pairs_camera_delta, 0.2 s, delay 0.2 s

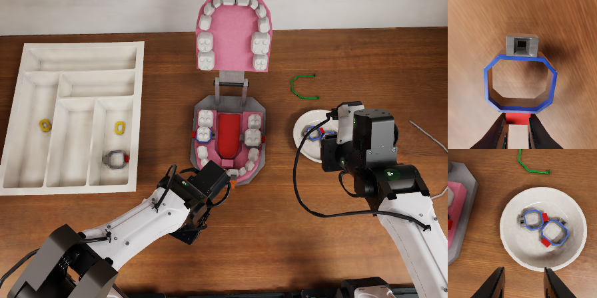R 234 -16 798, -9 -29 95, 99 -10 6, 29. L -76 176 862, -2 37 93, 47 -82 34, 16. Camera 906, 1 -36 -93

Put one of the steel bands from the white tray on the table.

R: position x=+4 y=+1 z=-2 rotation rx=+0.7 ry=+0.9 rz=+1.1 grip=+1 | L: position x=-1 y=+7 z=+23 rotation rx=+1.1 ry=-0.8 rz=+0.1 grip=-15
